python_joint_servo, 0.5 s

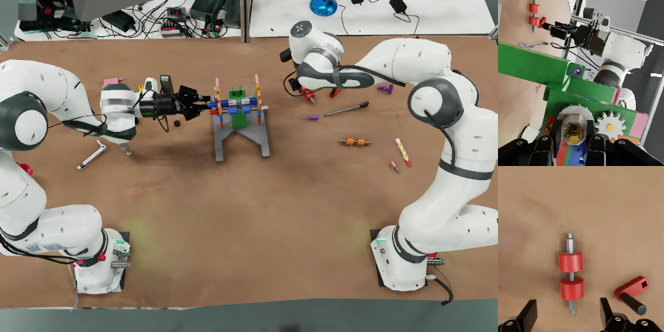R joints -3 47 40 -87 -49 115 29, 642 -246 92, 12 -23 -97, 41 -87 26, 72. L joints 9 16 -26 -136 -101 104 47, 453 142 254, 5 -100 0, 27 1 96, 27. Camera -177 3 1172, 39 0 -92, -1 -100 0
right.servo_j([-0.047, 0.828, 0.691, -1.515, -0.851, 2.008, 0.505])
right.gripper.move(0.072)
left.servo_j([0.154, 0.279, -0.462, -2.378, -1.771, 1.822, 0.826])
left.gripper.move(0.027)

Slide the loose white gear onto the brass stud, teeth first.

left.servo_j([0.158, 0.270, -0.461, -2.383, -1.763, 1.822, 0.832])
left.gripper.move(0.000)
